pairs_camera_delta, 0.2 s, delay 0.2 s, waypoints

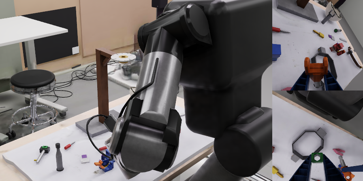R 108 90 1324, -2 98 20, -27 19 -94, 20. L -8 176 1281, 5 0 100, 73 -69 -4, 22. Camera 768, 0 -92 -40

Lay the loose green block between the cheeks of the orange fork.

R: position x=-20 y=+1 z=-10 rotation rx=+2.0 ry=-4.2 rz=+3.2 grip=-20 | L: position x=+3 y=-3 z=+5 rotation rx=+2.4 ry=-0.4 rz=+4.8 grip=-22
